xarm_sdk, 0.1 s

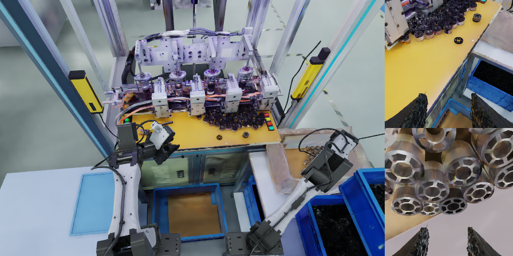R 258 -535 63, -36 10 -93, -56 -81 13, 35. L 304 105 338, 50 -73 -47, -82 -58 1, 39. Camera -96 46 1015, 57 -1 -82, -2 -100 0
right.set_servo_cartesian([258.3, -534.6, 63.3, 171.7, 20.6, -37.7])
right.set_gripper_position(315)
left.set_servo_cartesian([303.8, 104.8, 337.8, 178.3, -62.1, -53.2])
left.set_gripper_position(352)

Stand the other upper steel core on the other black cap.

right.set_servo_cartesian([254.4, -540.9, 48.0, 171.5, 20.7, -36.8])
right.set_gripper_position(309)
left.set_servo_cartesian([303.6, 104.7, 337.9, 178.2, -62.1, -53.2])
left.set_gripper_position(349)
